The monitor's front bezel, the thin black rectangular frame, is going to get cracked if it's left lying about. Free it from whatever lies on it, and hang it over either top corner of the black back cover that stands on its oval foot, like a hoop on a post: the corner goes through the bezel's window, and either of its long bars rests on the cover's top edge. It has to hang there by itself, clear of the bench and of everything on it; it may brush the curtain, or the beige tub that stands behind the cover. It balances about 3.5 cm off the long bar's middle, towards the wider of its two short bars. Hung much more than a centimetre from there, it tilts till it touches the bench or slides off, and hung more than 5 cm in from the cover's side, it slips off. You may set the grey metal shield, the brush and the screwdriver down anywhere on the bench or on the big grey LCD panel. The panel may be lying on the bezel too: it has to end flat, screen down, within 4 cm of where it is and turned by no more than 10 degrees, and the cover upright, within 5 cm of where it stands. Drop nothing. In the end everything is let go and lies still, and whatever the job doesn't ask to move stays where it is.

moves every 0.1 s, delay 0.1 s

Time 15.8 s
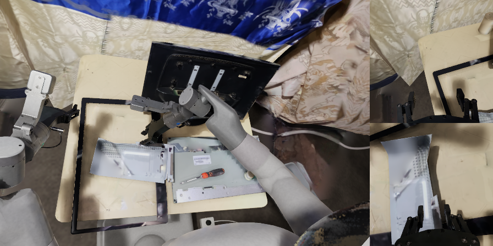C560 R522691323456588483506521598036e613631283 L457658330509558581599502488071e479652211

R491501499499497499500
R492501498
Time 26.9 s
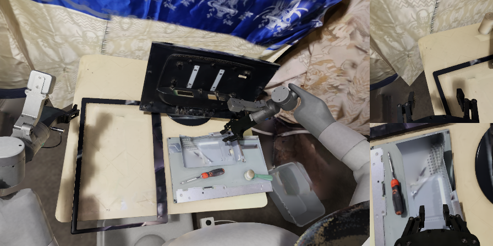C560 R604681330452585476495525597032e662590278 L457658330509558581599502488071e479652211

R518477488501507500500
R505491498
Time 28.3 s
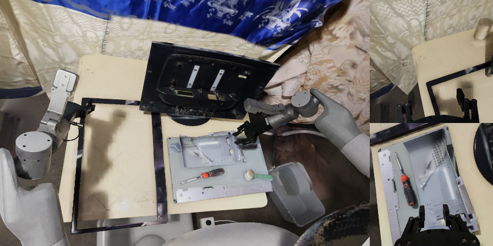C560 R609675327451585480501524597032e668587271 L470659339509553584599505486071e480653212

L538504516504502500500e502501502
L541505514504501498500e502501502
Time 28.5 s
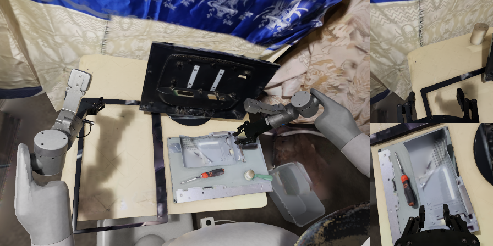C560 R609675327451585480501524597032e668587271 L475660341510551586599506485071e480653212

L544506512504500498500e503501502
L545508508502500498500e503501502
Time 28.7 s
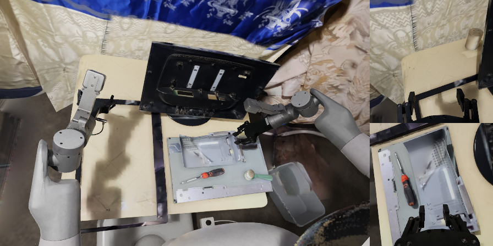C560 R609675327451585480501524597032e668587271 L483660345510548587599505486071e481653212

L547509505501500497500e503501502
L547510503501498496500e503501502
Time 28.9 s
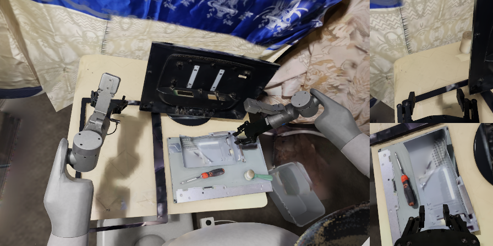C560 R609675327451585480501524597032e668587271 L492662347510546588599504487071e481653213

L547513498500498496500e503501501
L546515493499498496500e503501501
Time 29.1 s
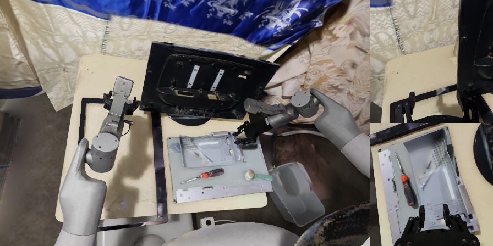C560 R609675327451585480501524597032e668587271 L501664347510545589599501489071e482653213

L544517489498497496500e503501501
L543520485496497497500e503501502
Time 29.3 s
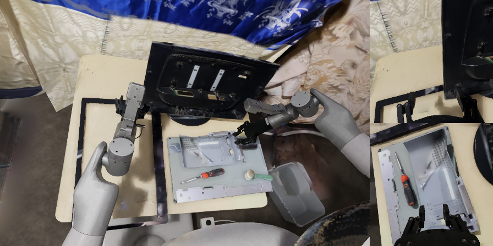C560 R609675327451585480501524597032e668587271 L510667346509546589600498492071e482653213

L541523480494497497500e503501502
L538523476493496498500e503501502
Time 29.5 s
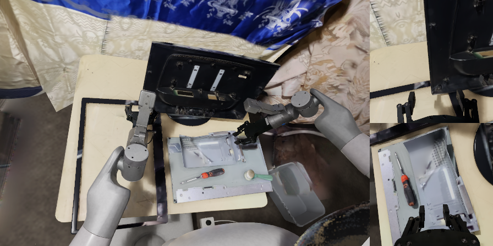C560 R609675327451585480501524597032e668587271 L520673342507550587600494496071e483653214

L534525473493496499500e503501502
L532525470492497499500e503501501
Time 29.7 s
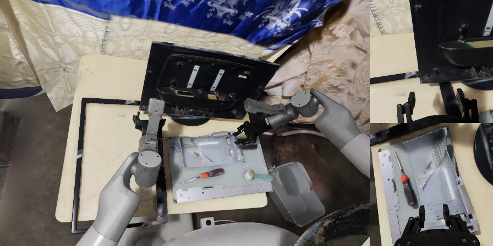C560 R609675327451585480501524597032e668587271 L525677338504553585600493499071e483654214

L527526467491497500500e503501501
L524524466491497501500e502501502
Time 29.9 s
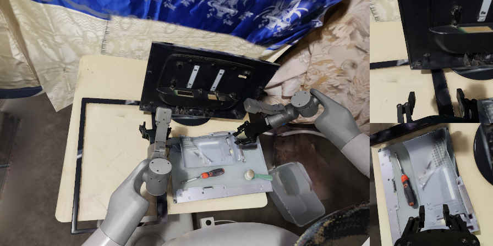C560 R609675327451585480501524597032e668587271 L531682332502558581600493502071e484654214

L521523465491497502500e502500502
L517521466492497503500e503501502
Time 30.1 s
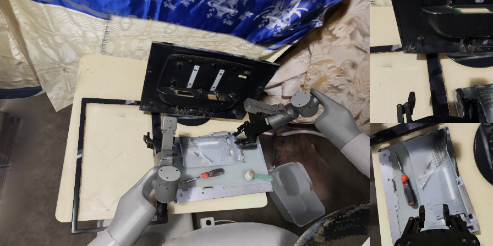C560 R609675327451585480501524597032e668587271 L536687324500564577600494506071e484654214

L514519468492498503500e502500501
L511517471493499503500e502500501
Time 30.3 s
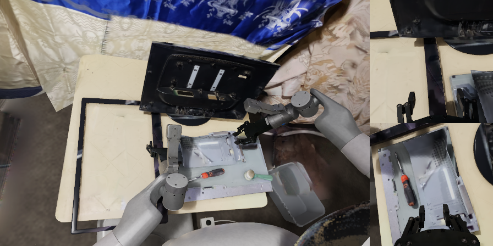C560 R609675327451585480501524597032e668587271 L539692317497568573600496508071e485654214

L508513475494499503500e501500501
L506511479495499502500e501500501
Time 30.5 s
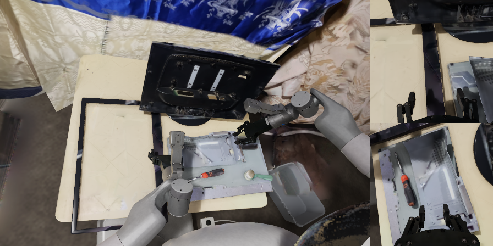C560 R609675327451585480501524597032e668587271 L541695312494572569600499510071e485654215

L505507485497499502500e501500501
L502504491e501500500
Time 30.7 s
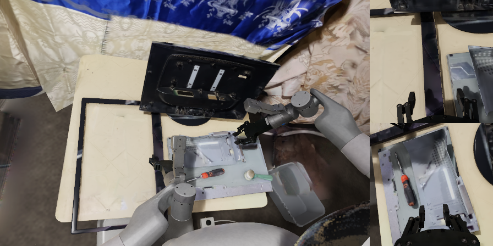C560 R609675327451585480501524597032e668587271 L542697308493574567599500510071e485654215

L502501497e500500500
hold
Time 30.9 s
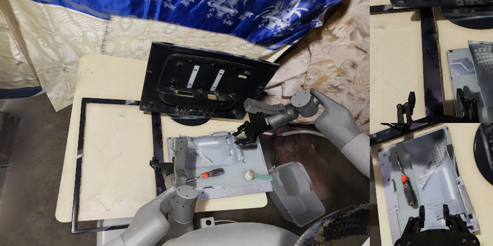C560 R609675327451585480501524597032e668587271 L543698307492575566599501511071e485654215

hold
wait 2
L498512502499500500487
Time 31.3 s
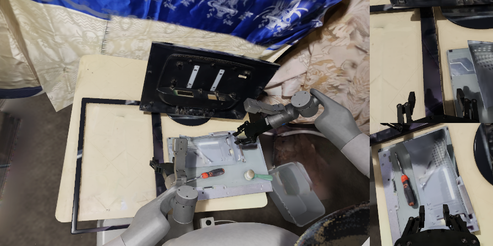C560 R609675327451585480501524597032e668587271 L543698306492575566599501511071e485654215

L496522505499500500487
L495518504500500501492
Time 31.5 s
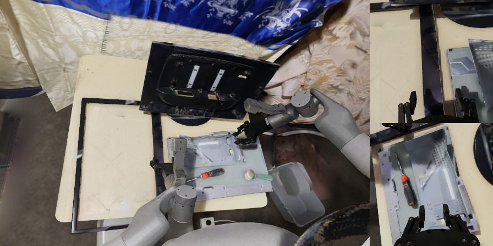C560 R609675327451585480501524597032e668587271 L543701307492575566599501510063e485654215

L496514504e507501490
L498514504e510502488
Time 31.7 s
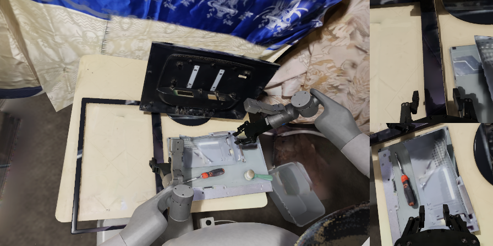C560 R609675327451585480501524597032e668587271 L542704308492574566599502510058e485654215

L498515500
L498509501
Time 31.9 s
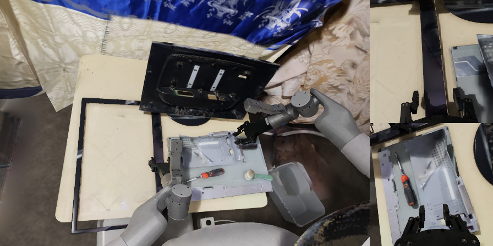C560 R609675327451585480501524597032e668587271 L541707309492575566599502510058e487654213

L500507501
L500506502
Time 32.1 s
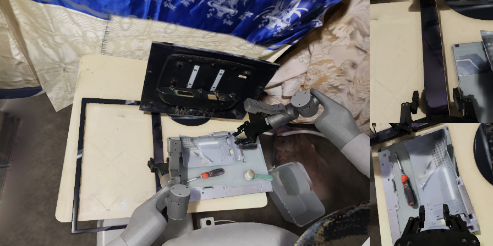C560 R609675327451585480501524597032e668587271 L541709308492575566599502511058e487654213

L500506502e506501495
L500505502e506501494
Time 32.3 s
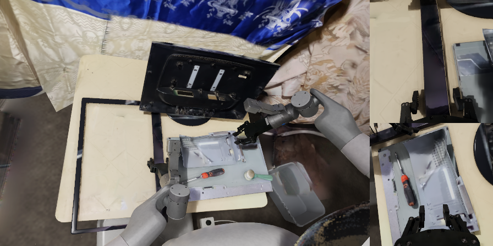C560 R609675327451585480501524597032e668587271 L541710309492575566599502511058e487654213

L500507500
L500507501
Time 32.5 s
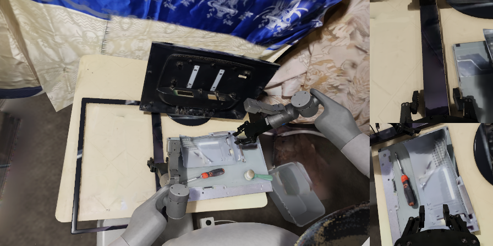C560 R609675327451585480501524597032e668587271 L541711309492575566599502510058e489654212

L500505501
L500501501500500500460
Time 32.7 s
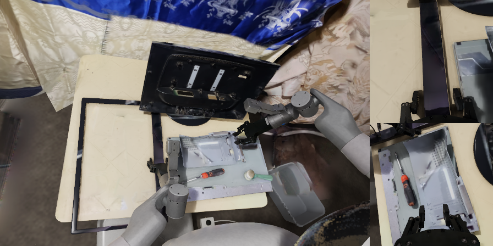C560 R609675327451585480501524597032e668587271 L541713309492575566599502511058e489655212

L500500501500500500460
L500500501500500500460
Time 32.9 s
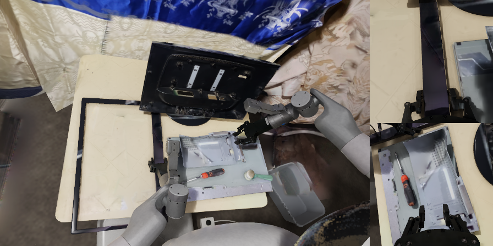C560 R609675327451585480501524597032e668587271 L541713309492575566599502511043e489655212

L500500501500500500461
L500500500500500500461
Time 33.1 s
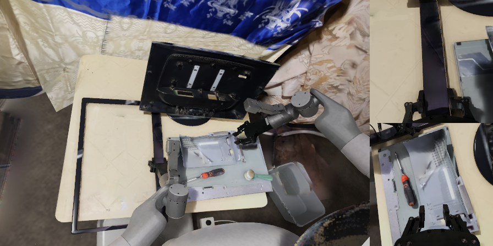C560 R609675327451585480501524597032e668587271 L541713309492575566599502511040e489655212

L500500500500500500461
hold
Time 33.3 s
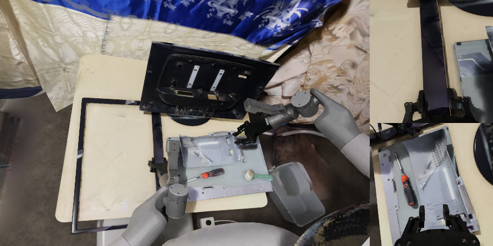C560 R609675327451585480501524597032e668587271 L541713310492575566599502511040e489655212

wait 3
L492493504499501502490
L484485507498501504490
L474486513498499502490
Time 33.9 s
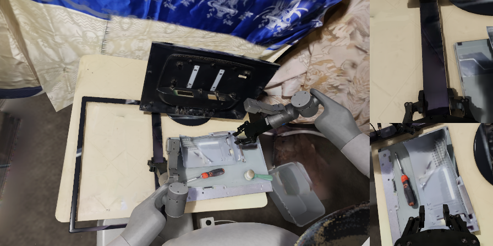C560 R609675327451585480501524597032e668587271 L539711310491576564599504509040e488654213

L469490517
L465492518499499499490
